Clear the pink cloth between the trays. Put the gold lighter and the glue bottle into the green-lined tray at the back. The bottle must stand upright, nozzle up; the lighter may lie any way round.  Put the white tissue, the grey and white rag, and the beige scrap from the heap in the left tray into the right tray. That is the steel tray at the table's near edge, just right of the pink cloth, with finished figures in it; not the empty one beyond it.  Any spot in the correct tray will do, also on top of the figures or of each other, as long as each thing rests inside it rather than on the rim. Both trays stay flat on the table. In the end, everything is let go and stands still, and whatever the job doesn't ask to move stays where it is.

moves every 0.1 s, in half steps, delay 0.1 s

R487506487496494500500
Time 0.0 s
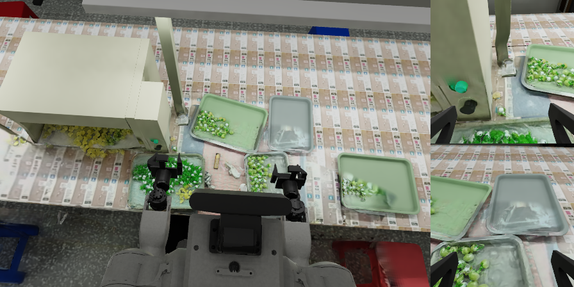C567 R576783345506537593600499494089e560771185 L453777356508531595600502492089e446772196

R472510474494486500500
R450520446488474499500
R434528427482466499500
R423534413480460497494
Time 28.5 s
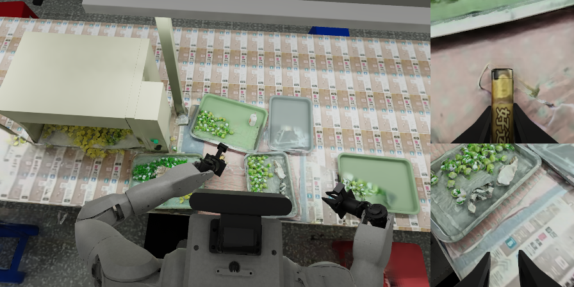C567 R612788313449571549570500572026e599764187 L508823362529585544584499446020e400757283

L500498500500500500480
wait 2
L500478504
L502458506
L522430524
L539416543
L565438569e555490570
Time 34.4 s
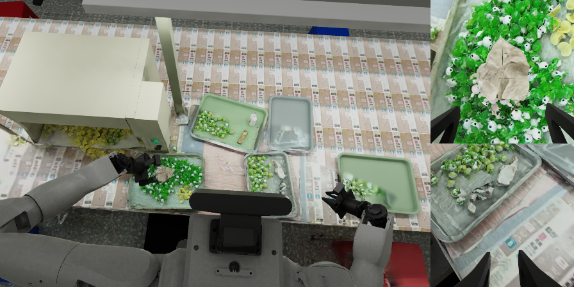C567 R612788313449571549570500572026e599764187 L437804344548587512524499403083e352699266

L502496504
hold
hold
L512516503
L524532504
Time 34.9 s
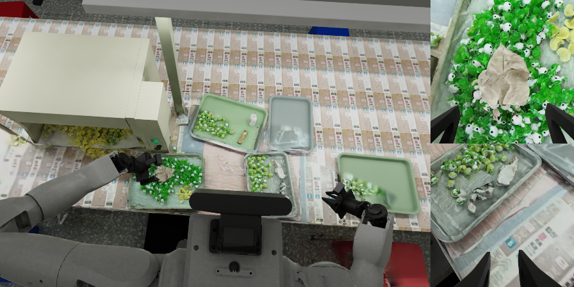C567 R612788313449571549570500572026e599764187 L438804345549587512524500403083e353700268

L538548503
L542556497
L529550492
L516536493
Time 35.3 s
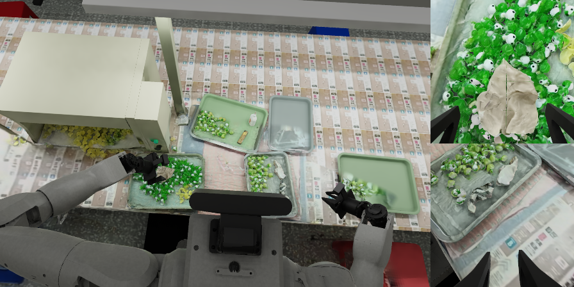C567 R612788313449571549570500572026e599764187 L446812347550586512524500403083e356705272

L504518498498500500483
L496508500500500500483
L498502498500500500473
L500500496498500500482
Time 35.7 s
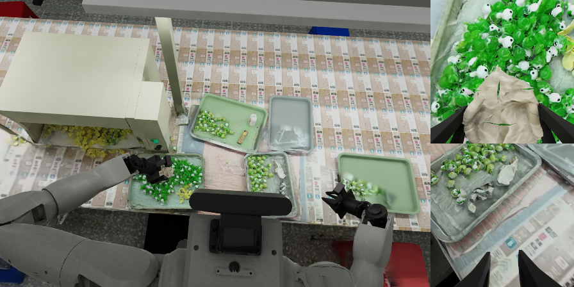C567 R612788313449571549570500572026e599764187 L446812347550586512523500403060e357707273

L498498496498500502466
L494506494500498504476
L487514493500498506473
L483516491498498506483
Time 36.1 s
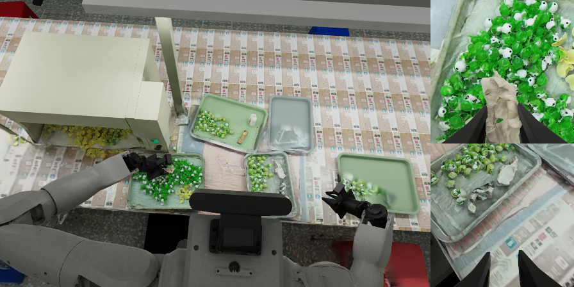C567 R612788313449571549570500572026e599764187 L449809347553584511522499403017e357706273

L481518493498498506478
L478518500501496508489
L478518500501496508490
L478518500501496508490
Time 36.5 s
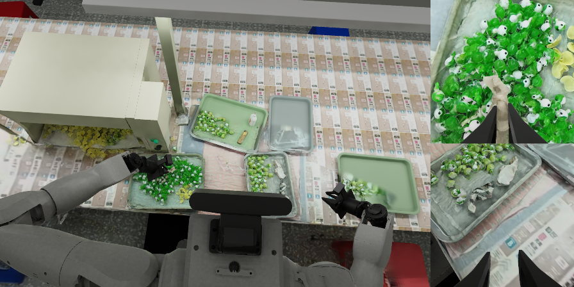C567 R612788313449571549570500572026e599764187 L449809346553584510522498403010e357706273

L480518499501496508490
L480518499503496508490
L480518499503498508490
L480518499500498506490
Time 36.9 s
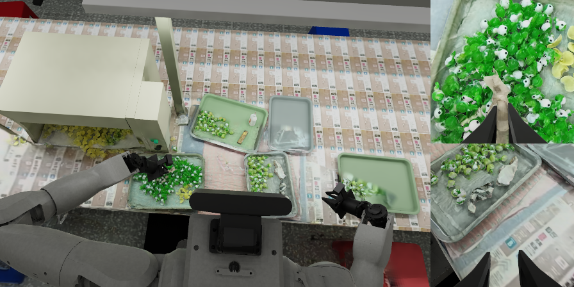C567 R612788313449571549570500572026e599764187 L449809346552585511523499403010e357706273

L480518499500498506490
L480518499500498506490
L480518499500498506490
L480518499500498506490
L480518499500496506490
L492500499501498508490
L502480498501498508490
L542460493500502504491
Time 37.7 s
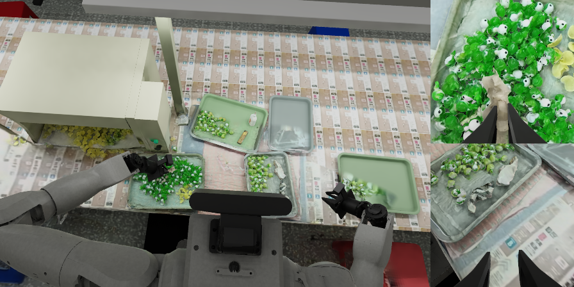C567 R612788313449571549570500572026e599764187 L449809346550586510523498403009e357706274

L580444492502504500492
L615460488502506498492
L637482486502508498492
L643500480500510498492e552574554
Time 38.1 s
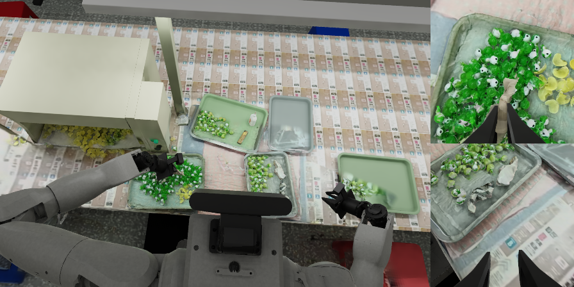C567 R612788313449571549570500572026e599764187 L469801345549587511521501402009e362711280

L643506476498510498492e560578552
L640512472498510498492
L644514465496510498492
L644508473498510498492
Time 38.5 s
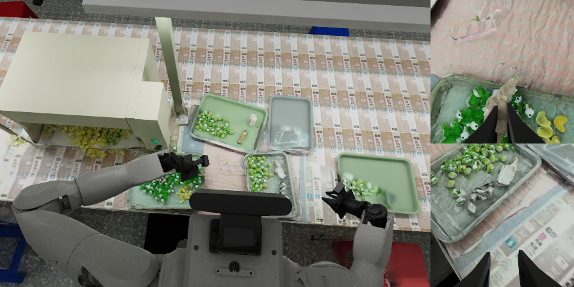C567 R612788313449571549570500572026e599764187 L491802342549586508516500401009e372722289

L641506478498510498492
L639506480498508500492
L641506478498508500492
L647506475498508498492e610558554
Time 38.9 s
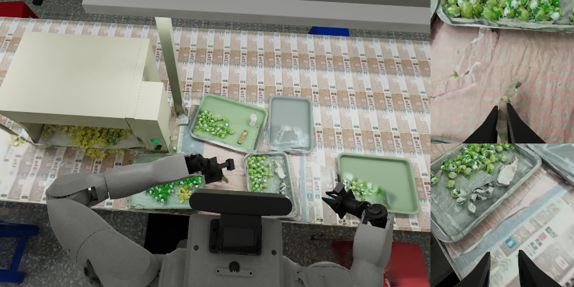C567 R612788313449571549570500572026e599764187 L519802338550586505511500401009e391735301

L653506475498510498492e618554554
L655506475500510500492e626546553
L659504476500510500492e634540552
L663500478500510498492e642532552
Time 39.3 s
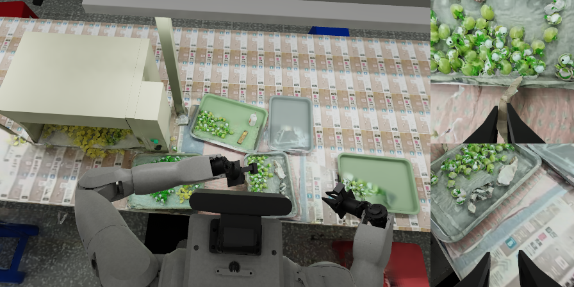C567 R612788313449571549570500572026e599764187 L542804335550587502506499400009e410742309

L671500477500510498492e650526549
L651528479500510500492e641524538
L633556482500508500492e630522527
L587580488e593522509
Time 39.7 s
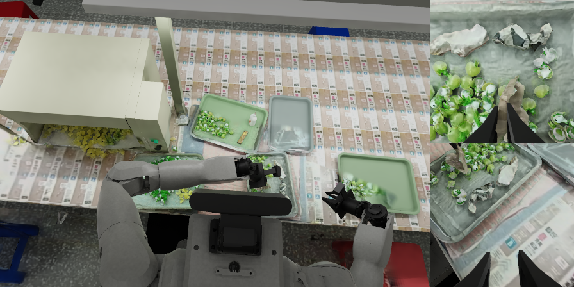C567 R612788313449571549570500572026e599764187 L562808333550586500502499400009e426746314

L545590491e558522494
L512564493
L492544501
L488530503
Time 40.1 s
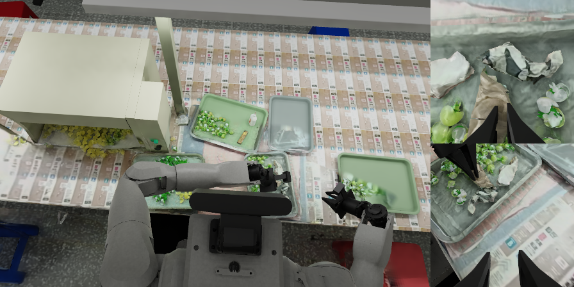C567 R612788313449571549570500572026e599764187 L570818331553585498500498400009e436748314

L488524499
L486524499
L484524499
L484524499
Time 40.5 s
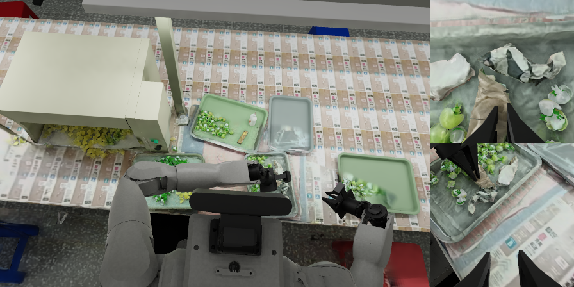C567 R612788313449571549570500572026e599764187 L570818331553585498500498400009e437749314

L484524499
L484524499
L484524499
L484524499
L484524499
L484524499
L484524499
L484524499
L484524499
L484524499
L484524499
L484524499
L484524499
L484524499
L484522499500498506518
L484520499500498506518
L484516499500498506533
L490504497500500504521
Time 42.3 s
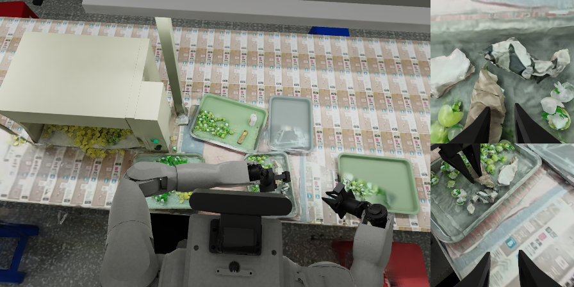C567 R612788313449571549570500572026e599764187 L570819331552585499500498400037e437749314

L490500501500500504525
L490496503502500502515
L486478501500500502508
L480462503
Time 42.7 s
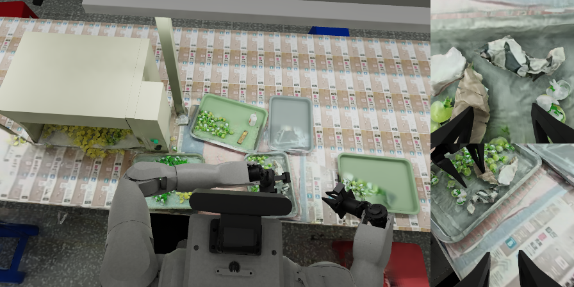C567 R612788313449571549570500572026e599764187 L568817330550586498500498400056e434747315

L468428502
L458400507
L446390508e436446527
L441398510e434438529
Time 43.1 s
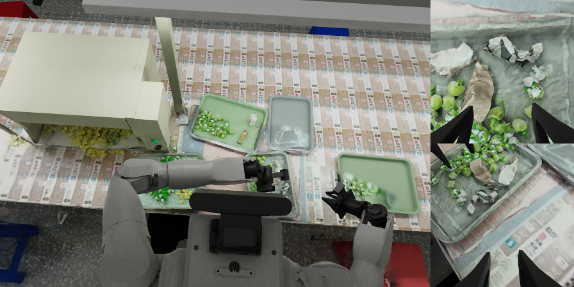C567 R612788313449571549570500572026e599764187 L562801330551586498500497400056e427743317

L451422510
L463446509
L480480501e479472512
L490498497
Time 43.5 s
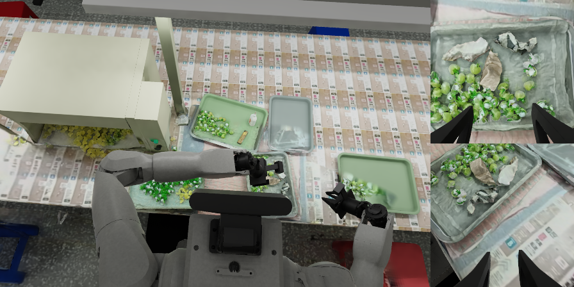C567 R612788313449571549570500572026e599764187 L554789332550587499501498400056e419735321

hold
hold
hold
hold
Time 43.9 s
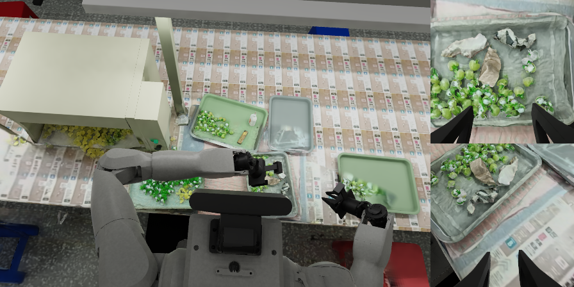C567 R612788313449571549570500572026e599764187 L554789332550587499501498400056e419733322

hold
hold
hold
hold
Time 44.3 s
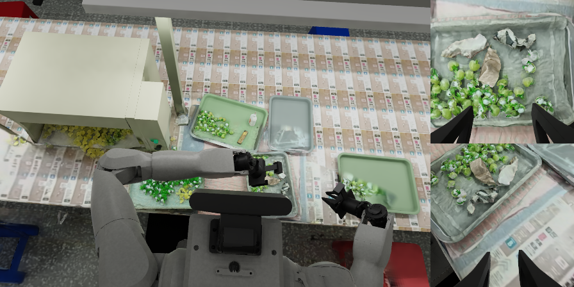C567 R612788313449571549570500572026e599764187 L554789332550587499501499400056e419733322

hold
hold
hold
hold
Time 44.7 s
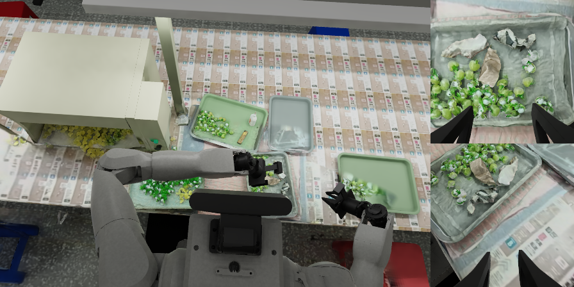C567 R612788313449571549570500572026e599764187 L554789332550587499501499400056e419733322

hold
hold
hold
hold
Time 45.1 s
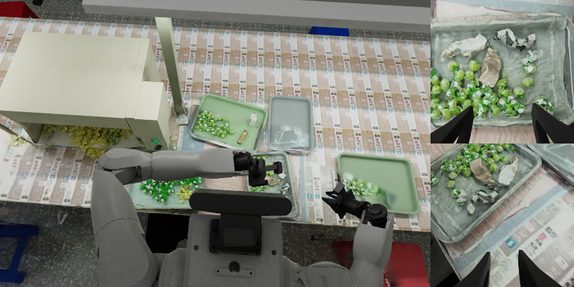C567 R612788313449571549570500572026e599764187 L554789332550587499501499400056e419733322

done
